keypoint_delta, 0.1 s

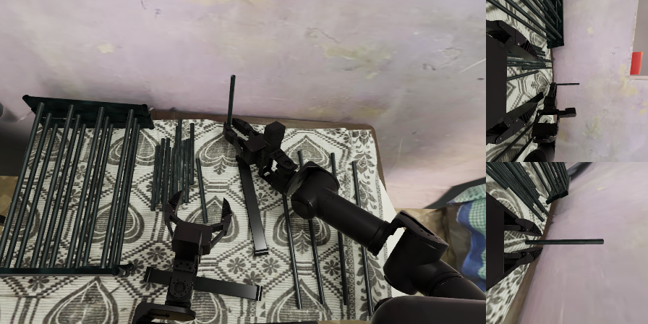R 59 819 473, -60 26 75, 80 20 57, 27. L -8 719 232, 15 24 96, 99 -2 -15, 94. Camera 853, 11 91 40, 99 -12 0

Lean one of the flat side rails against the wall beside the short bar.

R510494488496499498503500503
